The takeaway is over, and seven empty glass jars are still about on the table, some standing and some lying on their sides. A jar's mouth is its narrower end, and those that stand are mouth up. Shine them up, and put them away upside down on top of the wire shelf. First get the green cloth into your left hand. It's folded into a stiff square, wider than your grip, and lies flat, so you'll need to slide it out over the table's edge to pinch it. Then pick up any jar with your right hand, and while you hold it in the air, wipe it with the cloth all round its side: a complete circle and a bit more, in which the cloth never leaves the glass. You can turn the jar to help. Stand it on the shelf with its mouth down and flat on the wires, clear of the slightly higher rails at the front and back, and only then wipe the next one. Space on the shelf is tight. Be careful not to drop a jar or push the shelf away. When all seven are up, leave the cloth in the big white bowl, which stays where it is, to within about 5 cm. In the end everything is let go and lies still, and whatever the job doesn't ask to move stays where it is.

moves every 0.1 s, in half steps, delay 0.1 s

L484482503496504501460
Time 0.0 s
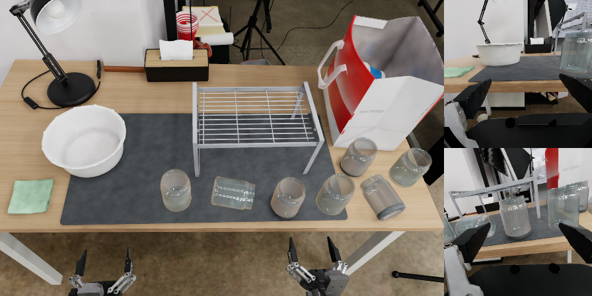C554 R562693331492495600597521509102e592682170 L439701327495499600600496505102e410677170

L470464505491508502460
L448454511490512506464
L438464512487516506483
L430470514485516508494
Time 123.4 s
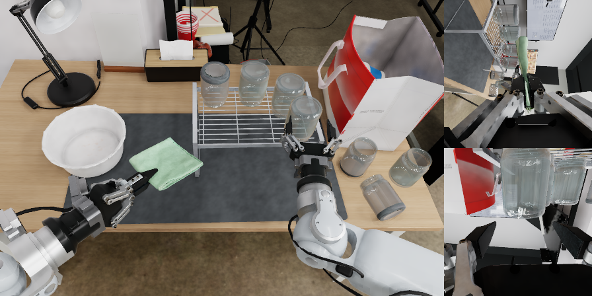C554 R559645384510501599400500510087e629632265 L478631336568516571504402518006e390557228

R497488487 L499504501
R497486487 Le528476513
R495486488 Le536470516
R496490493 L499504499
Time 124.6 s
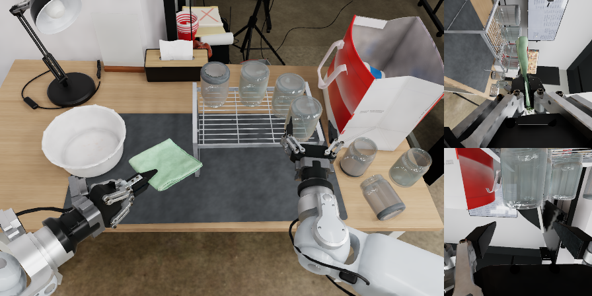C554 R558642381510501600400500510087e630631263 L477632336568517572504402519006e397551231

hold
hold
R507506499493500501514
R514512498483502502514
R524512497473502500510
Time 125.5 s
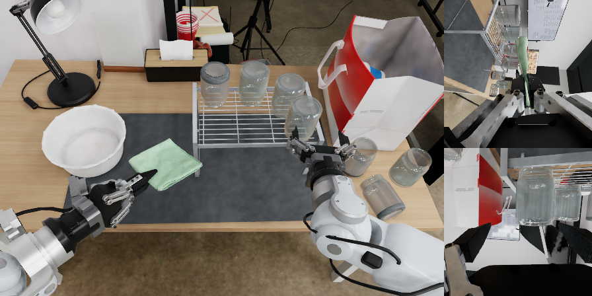C554 R565650379512532594401501512101e632625261 L477632336568517572504402519006e397551231

R537514499466508504500
R540516499466508504500
R538516501467508505500
R540516499466510507500
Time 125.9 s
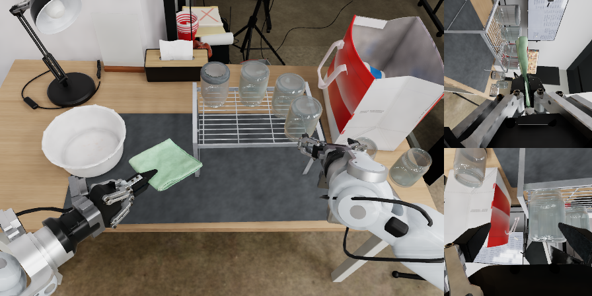C554 R571655377514556581401502516101e632621261 L477632336568517572504402519006e397551231

R541518498466512507500
R543518500466512507500
R541520498466512507500
R543520500467516508500
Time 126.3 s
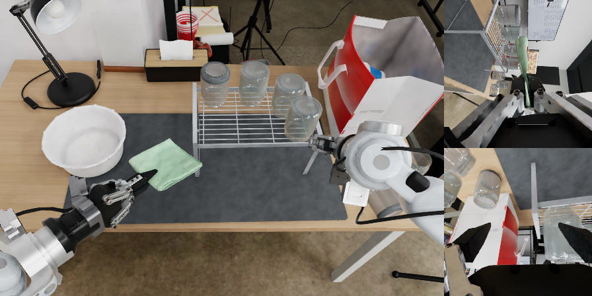C554 R578661375516576562402503522101e630618265 L477632336568517572504402519006e397551231

R543522497467518508500e482454524
R544526495467520508500e480446523
R551522494470522505500
R550524493470524505500
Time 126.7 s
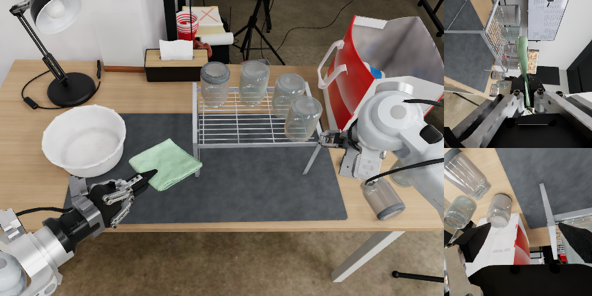C554 R585666372517590540405503532101e626610270 L477632336568517572504402519006e397551231

R546526491470524505500
R549522491474528504500
R554522489476532503500
R553522488479536503500
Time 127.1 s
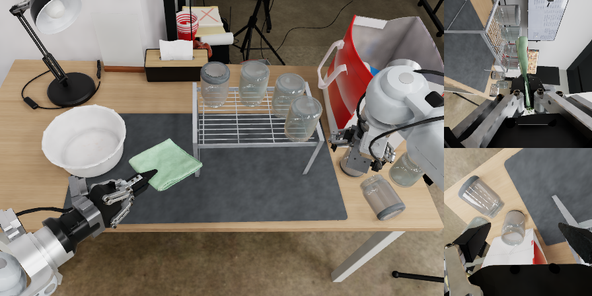C554 R592671369516597517412506547101e620601275 L477632336568517572504402519006e397551231

R552520489482538500500
R549520489486538499500
R547518487490538498500
R543516486496540498500
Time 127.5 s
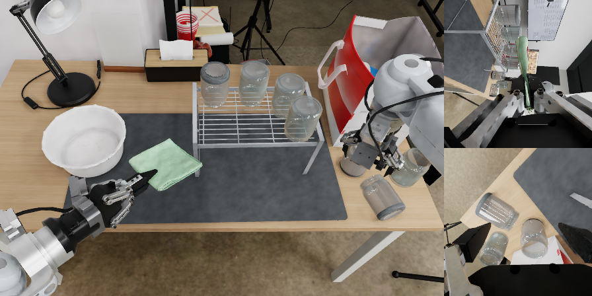C554 R600676366516599501426511566101e614593279 L477632336568517572504402519006e397551231

R536514487499540499500
R528514486501540499500e495478497
R529512485503540497500e498472491
R528508486507538496500
